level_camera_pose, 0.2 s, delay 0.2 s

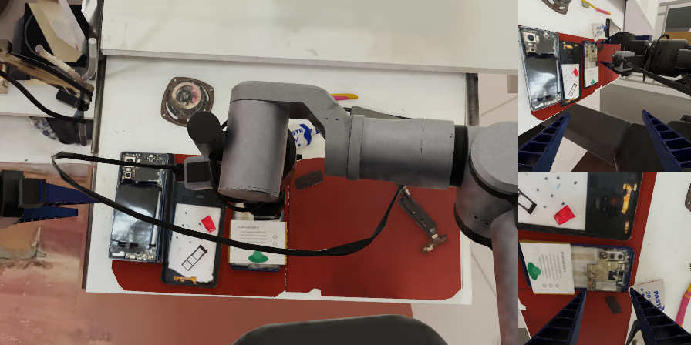R 14 1035 196, 0 100 0, -3 0 100, 60. L -222 887 141, 87 49 8, 49 -87 4, 95. Camera 1080, 0 98 20, 100 0 0
R504759299500600500497500600060 L445722285587549508549413504095

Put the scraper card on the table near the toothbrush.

R514758301500600500477500597041
